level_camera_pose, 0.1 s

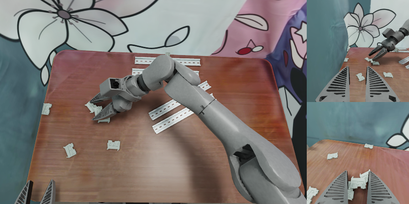R -184 675 194, -75 64 -18, -22 1 97, 59. L -280 568 -58, -3 36 93, 100 0 4, 50. Camera 724, 5 95 32, 100 -5 0
R454669298425564482478501597059 L430642235497536593600500504050

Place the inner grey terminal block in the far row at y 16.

R455668299426565482477500597061 L430642235497536593600500504051
